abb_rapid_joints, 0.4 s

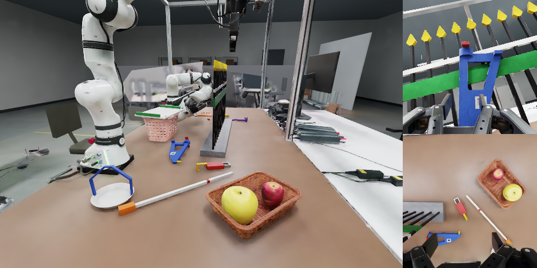R joints 1 5 -3 -78 0 81 -1, 560 -540 526, -3 0 -100, -1 -100 0, 88. L joints 17 84 -47 -144 -133 47 -89, 404 179 232, 88 -9 46, 2 -97 -23, 49. Camera 556 -1301 454, -14 94 -32, 99 14 0
T_ROB_R: MoveAbsJ [0.5,5.4,-2.6,-78.0,-0.3,81.4,-0.8], vmax, fine, tool0;
T_ROB_R: g_MoveTo 87.6;
T_ROB_L: MoveAbsJ [16.6,84.1,-46.6,-143.7,-132.9,47.2,-88.9], vmax, fine, tool0;
T_ROB_L: g_MoveTo 49.4;

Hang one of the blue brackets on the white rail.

T_ROB_R: g_MoveTo 87.7;
T_ROB_L: MoveAbsJ [16.7,82.7,-47.1,-144.2,-133.1,45.7,-89.6], vmax, fine, tool0;
T_ROB_L: g_MoveTo 50.2;
